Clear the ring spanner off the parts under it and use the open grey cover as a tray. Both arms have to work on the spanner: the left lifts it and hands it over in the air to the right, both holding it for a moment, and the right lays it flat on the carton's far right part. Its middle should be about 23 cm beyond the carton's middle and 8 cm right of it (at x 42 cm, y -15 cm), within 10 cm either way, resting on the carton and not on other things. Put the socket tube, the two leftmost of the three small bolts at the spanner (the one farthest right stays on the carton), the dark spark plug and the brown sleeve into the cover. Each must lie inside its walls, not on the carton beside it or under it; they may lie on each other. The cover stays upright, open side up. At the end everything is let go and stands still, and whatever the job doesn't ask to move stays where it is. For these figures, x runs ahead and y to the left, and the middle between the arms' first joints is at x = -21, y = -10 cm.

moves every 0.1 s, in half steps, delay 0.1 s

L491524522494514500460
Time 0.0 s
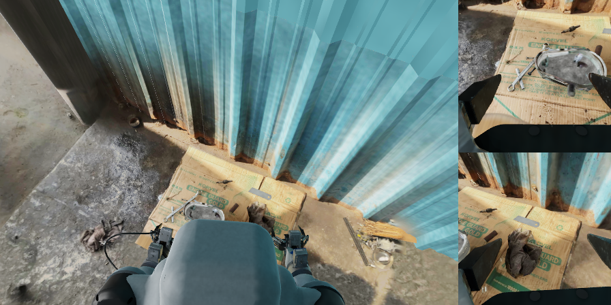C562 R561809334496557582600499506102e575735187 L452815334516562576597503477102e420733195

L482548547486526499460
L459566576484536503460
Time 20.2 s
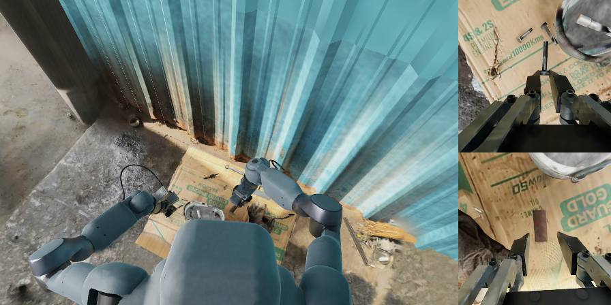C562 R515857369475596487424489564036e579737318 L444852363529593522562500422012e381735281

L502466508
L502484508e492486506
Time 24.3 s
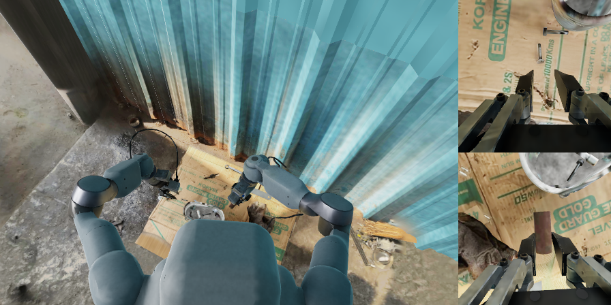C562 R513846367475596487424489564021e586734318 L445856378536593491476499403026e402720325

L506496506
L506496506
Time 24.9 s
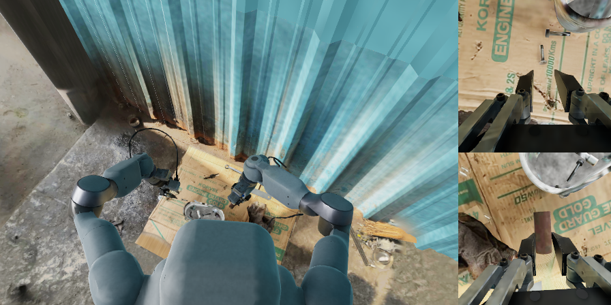C562 R513846367475596487424489564021e586734318 L446855379536593491477500403026e402720325

hold
hold
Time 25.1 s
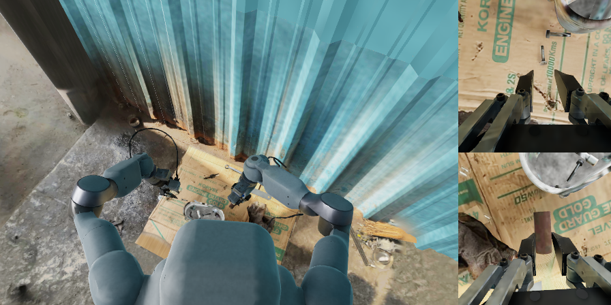C562 R513846367475596487424489564021e586734318 L446855379537593491477500403026e402720325

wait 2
R479490489 L506520498500496500500
R459478478 L514538495500492500500
R420482460 L516548489498490502500
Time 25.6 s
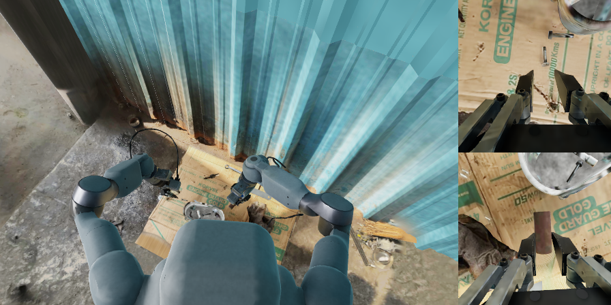C562 R511845366476596488424490565021e586734318 L447857379537593492478500402026e403721325

R396494449 L512542491498490502500
R385516437 L506528498
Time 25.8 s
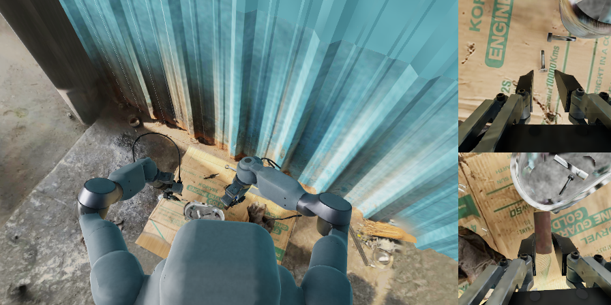C562 R503843363476596488425489565021e583735318 L449862377537593493481500402026e405724325

R397534435 L502518500
R426566451 L500508504500500500474
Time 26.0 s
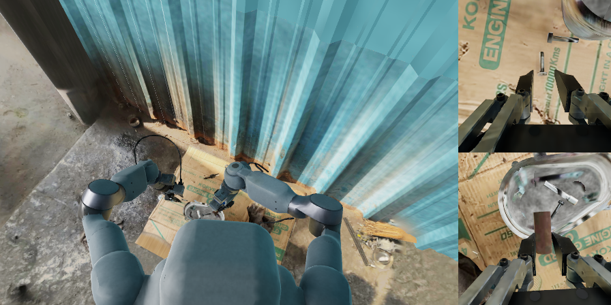C562 R492844358475596488424488564021e578737318 L449864377537593493483499402026e407726325

R452592466 L502502502502500500474
R487592481 L500500500500500500482
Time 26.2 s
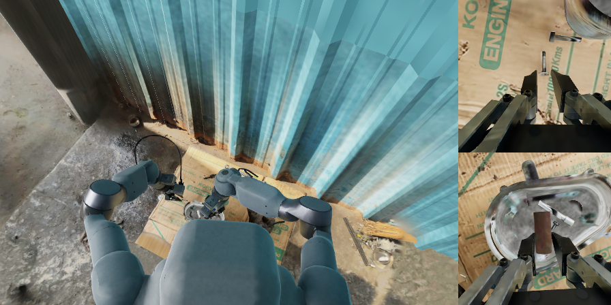C562 R484850354474596488424488564021e571741317 L450865377537593493483500402015e408726325

R504578490 L500500498500500500488
R508548500 L498500500500500500488
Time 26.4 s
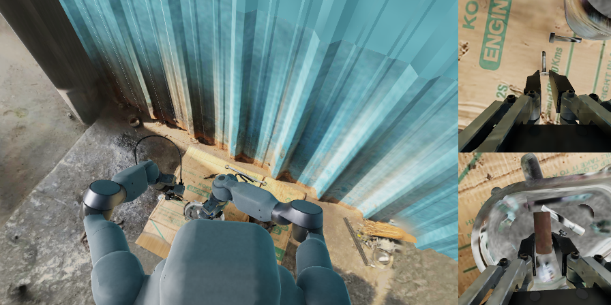C562 R482859352475596488424488564021e566744316 L450865377537593493483500402012e408726325

R506528496 L498500500500500500488
R500512496500498500514 L498476500
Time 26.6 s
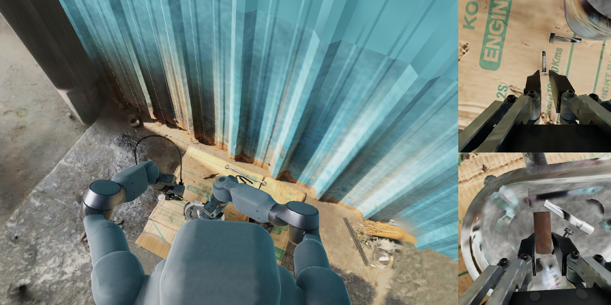C562 R483863353475596488424489564021e564745315 L450865377537593493483500402012e407726325

R498506494498498500510 L498454500
R500504494498498500508 L502428502
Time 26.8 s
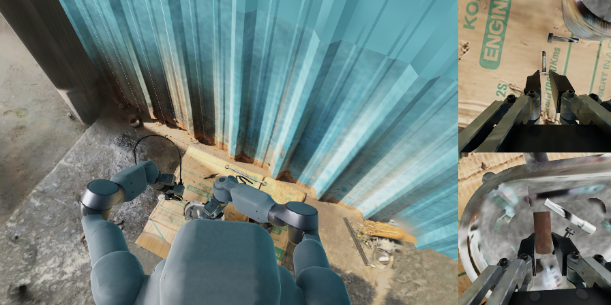C562 R483863353475596487424489564025e563745315 L449862377536593493483500401012e405724324

R500504494 L508418500
R504470496496498500500 L510428498
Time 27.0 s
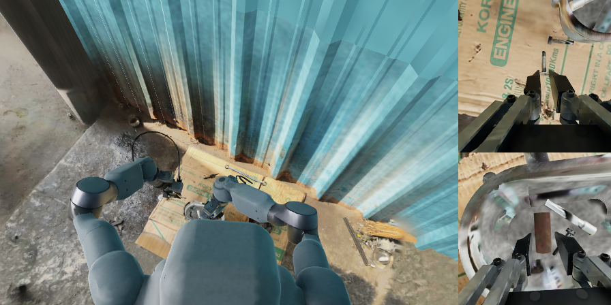C562 R483863352475596487424489564030e563745315 L449855378536593494484500401012e400719324

R506434496494498500500 L508444496e465474486
R534406504492498502500 L506472494e481492487
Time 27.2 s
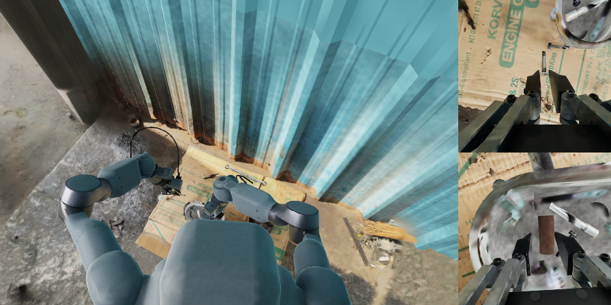C562 R484860351476596484423491564030e565744316 L449848378536593494483500401012e396715323

R560396501488498505500e584470504 L506490500
R598418501486498503510e594470494 L504502496
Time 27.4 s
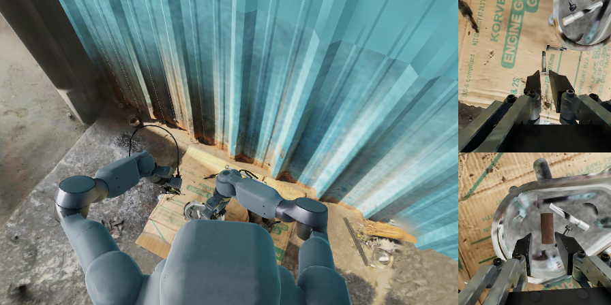C562 R489850351475595481423493564030e572741317 L449846378537593494483500401012e395714322

R608436501488496505510 L502502496
R616450501490496502508
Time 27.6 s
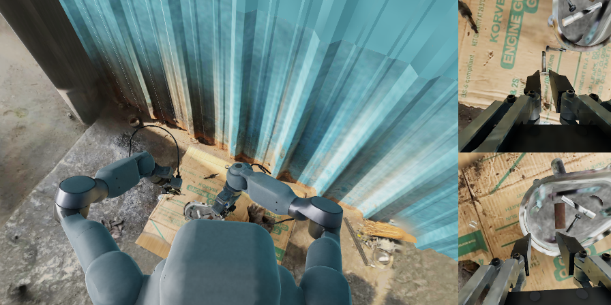C562 R499843351474593475423495563035e582738316 L449846378537593494483500401012e395714322

R616452501490498502500
R590460500492498502500
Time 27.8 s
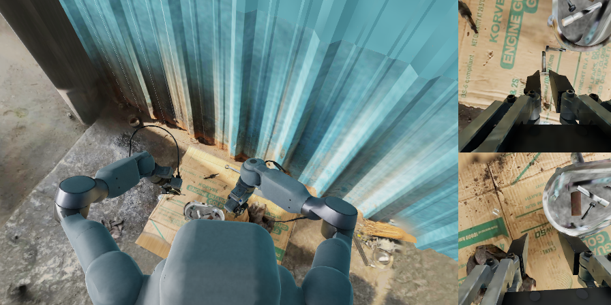C562 R511838350474592471422497563039e590734315 L449846378537593493483500401012e395714322

R572470501494498500500
R532484499e522476505
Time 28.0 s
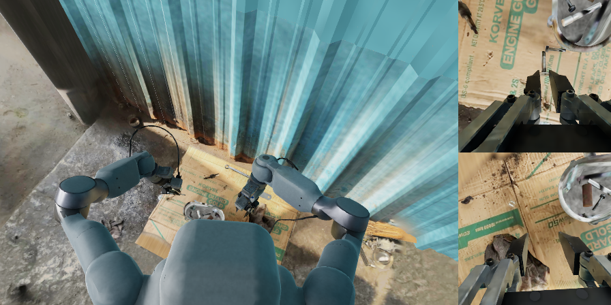C562 R520834350474591469422499562039e596732314 L449846378537593493483500402012e395714322

R512494503e508482508
hold
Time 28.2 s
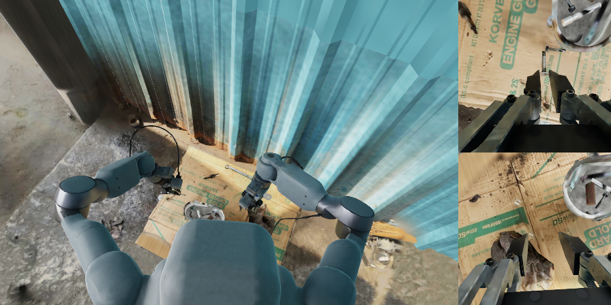C562 R523833351473591468422499562039e598730314 L449846378537593493483500402012e395714322

hold
hold
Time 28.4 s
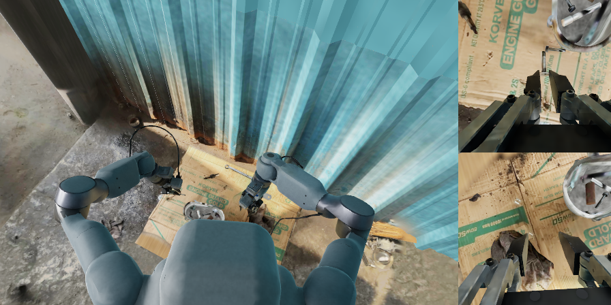C562 R523833351474591468422499562039e598729314 L449846378537593493483500402012e394714322

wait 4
L525490477500490504490
L548480456500482508490
L589484426500480508490
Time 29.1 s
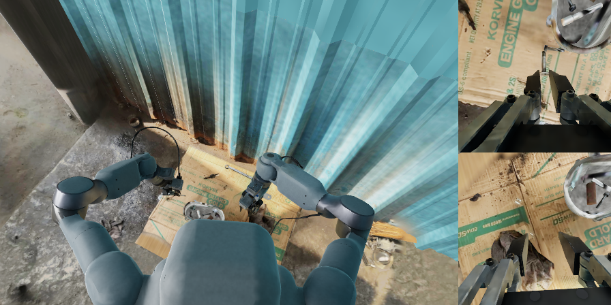C562 R523833351474591468421499562039e598729314 L451846375534594495488499401012e393713321

L608498413502476510490
L610530403498474510490
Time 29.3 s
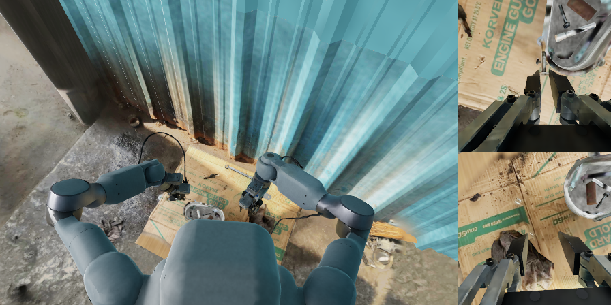C562 R523833351474591468421499562039e598729314 L459845369529596500498500400012e391713319

L598556405496474510490
L559570443498478510490
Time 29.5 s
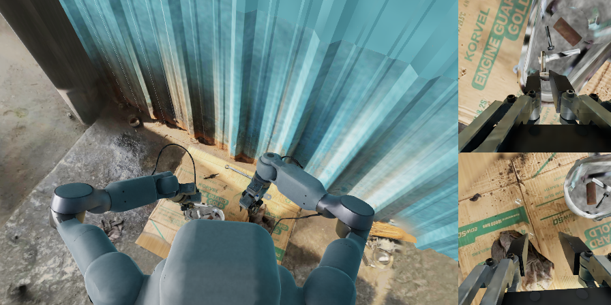C562 R523833351474591468421499562039e598729314 L469849360525597502508500400012e393718318

L527574471498484508490
L498552498498490506490
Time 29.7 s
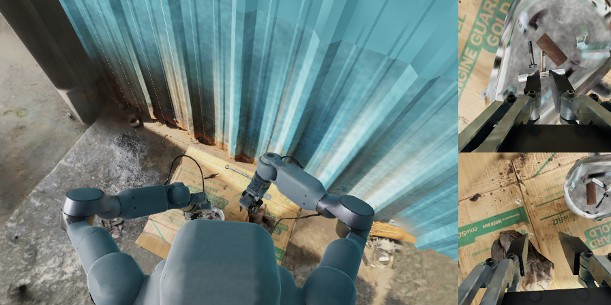C562 R523833351474591468421499562039e598729314 L475856354522597503514500401012e397724318

L492526502
L494508506500498500514
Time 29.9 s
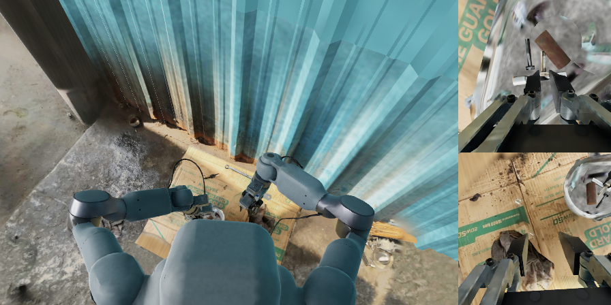C562 R523833351474591468421499562039e598729314 L475860354520598503517500401012e399727318

L498504502500498498510
L500502502500498500508
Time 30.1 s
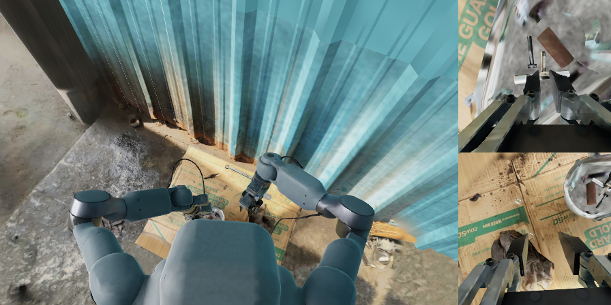C562 R523833351474591468421499562039e598729314 L474861354520598503517500401017e400727318

hold
hold
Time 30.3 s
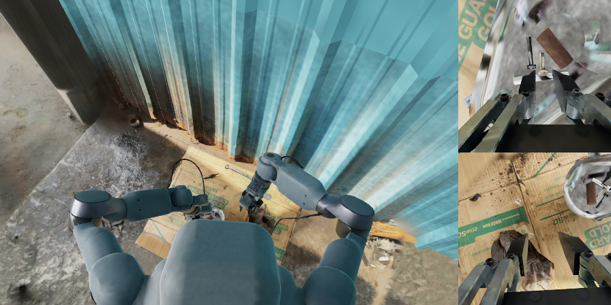C562 R523833351474591468421499562039e598729314 L475861354520598503517499401021e400728318

L498500502
hold
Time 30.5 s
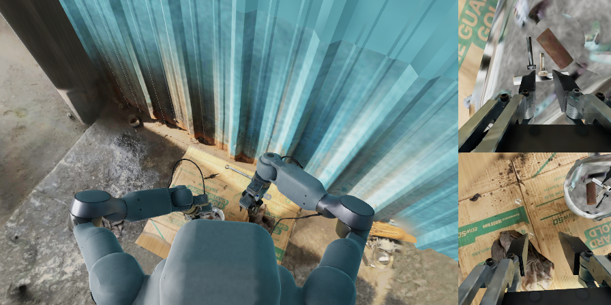C562 R523833351474591468421499562039e598729314 L475861354520598503517499402021e400728318

L498466504504498498500
L498432504508496496500
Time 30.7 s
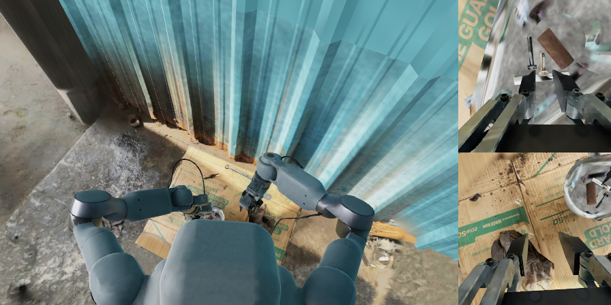C562 R523833351474591468421499562039e598729314 L474860354520598504518500402021e399727317

L510414544512492491500
L526416577516490489500
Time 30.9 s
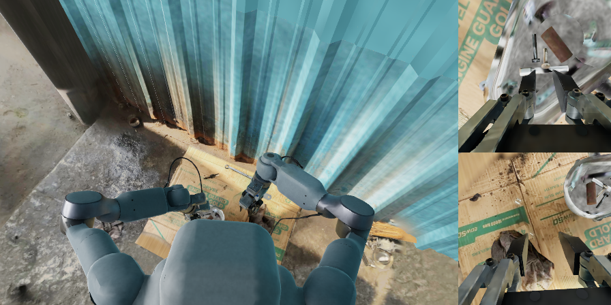C562 R523833351474591468421499562039e598729314 L473853356522597507520502402021e395724316

L525458615518490491515e517484527
L522500627514492493515e544504540
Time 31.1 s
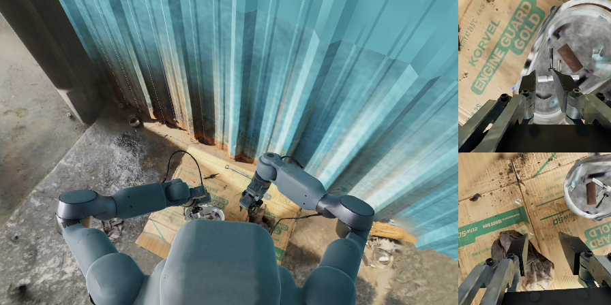C562 R523833351474591468421499562039e598729314 L476846365525596513524507403023e394722317

L514526633512492495511
L506532634512490497500
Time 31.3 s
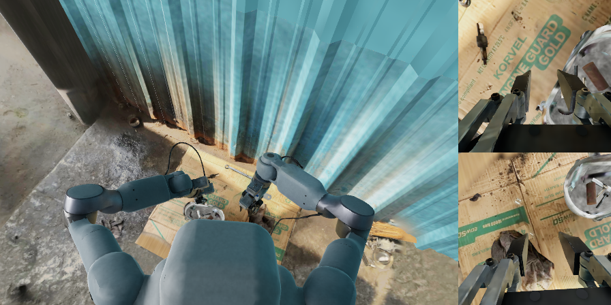C562 R523833351474591468421499562039e598729314 L480847378528594518527510404034e399723321

L506532630512488497500
L508534622512490495500
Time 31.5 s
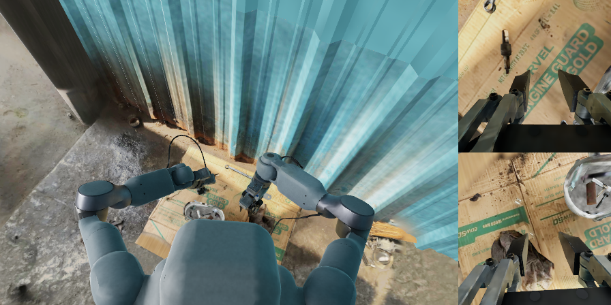C562 R523833351474591468421499562039e598729314 L482849391529593523530514406035e406725324

L500536584510492498500
L490538552506492500500
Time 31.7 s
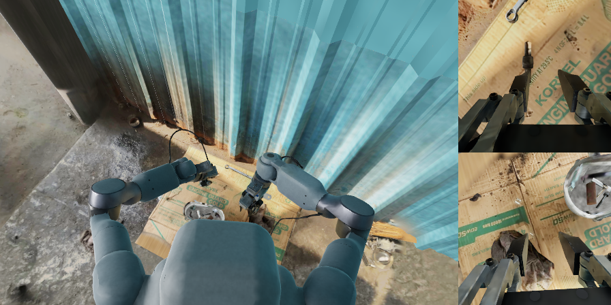C562 R523833351474591468421499562039e598729314 L484852402530591527533517407035e413728326

L493526520
L494510506
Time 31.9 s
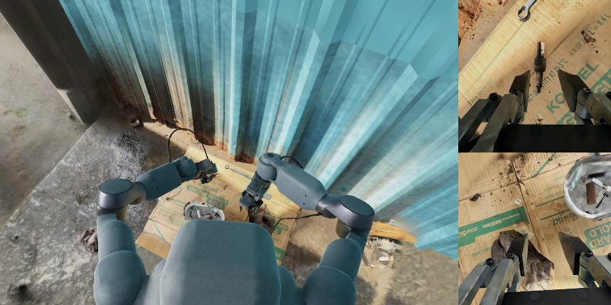C562 R523833351474591468421499562039e598729314 L483856406530591530535519408035e417731327

hold
hold
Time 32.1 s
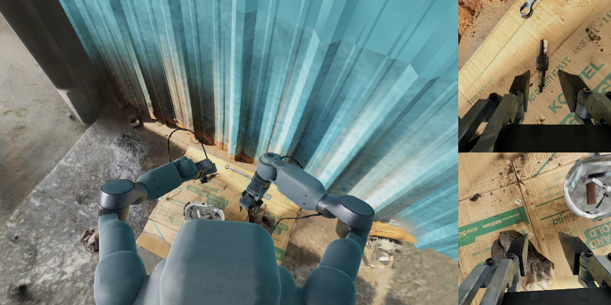C562 R523833351474591468421499562039e598729314 L482856406529591530536519408035e418731327

hold
L508518506500504500500
L515538513500506500500
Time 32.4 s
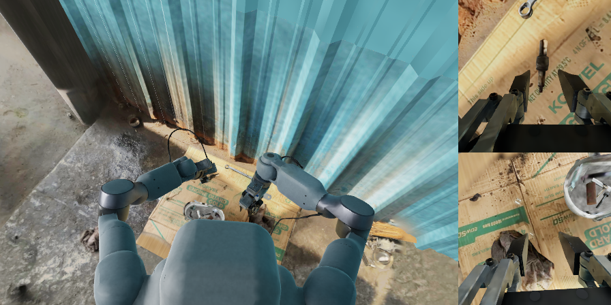C562 R523833351474591468421499562039e598729314 L483857407530591530535519408035e419732327

L511548516500506502500
L499548512500506504500
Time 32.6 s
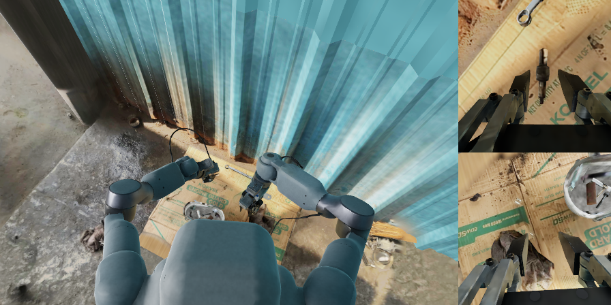C562 R523833351474591468421499562039e598729314 L486860408532590529533518408035e424734328

L490534508
L490522504
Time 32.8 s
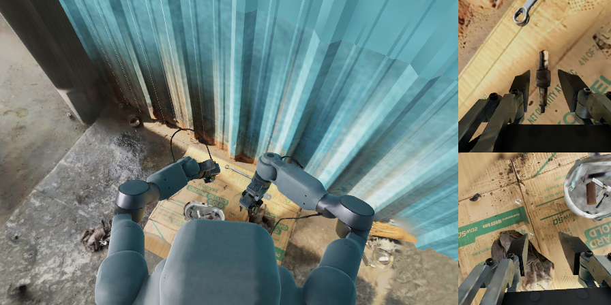C562 R523833351474591468421499562039e598729314 L487864409532590529532519407035e429736328

L492512500500500502465
L496506498500500502465
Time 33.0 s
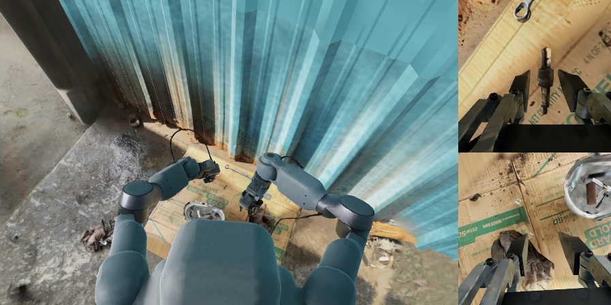C562 R523833351474591468421499562039e598729314 L486865410531590529532519407030e431736328

L498504496500502502475
L498504496500502502480
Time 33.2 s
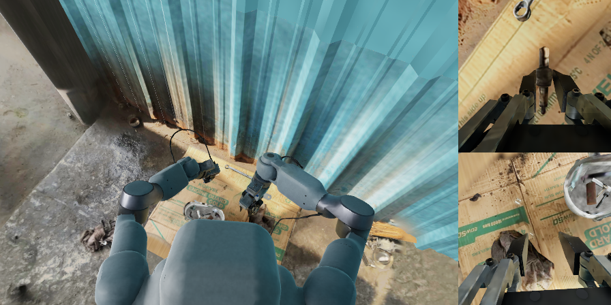C562 R523833351474591468421499562039e598729314 L486865410531590529532519407020e431737328

L498502496500500502480
L498502496500500502480
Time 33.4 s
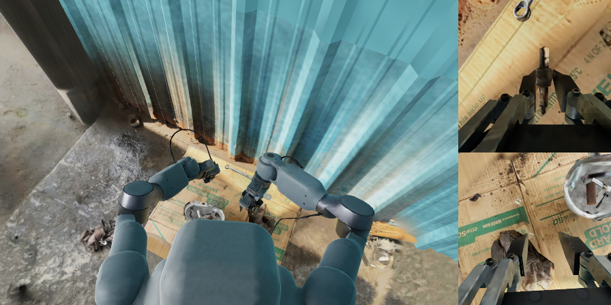C562 R523833351474591468421499562039e598729314 L486865410531590529532519407020e431737328

L498476498
L498450498
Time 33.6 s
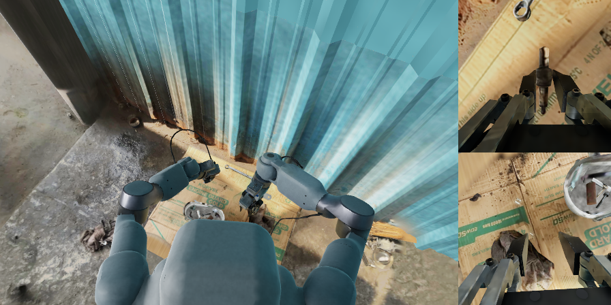C562 R523833351474591468421499562039e598729314 L486865409530591529532519407020e430736328

L504420506
L514406503
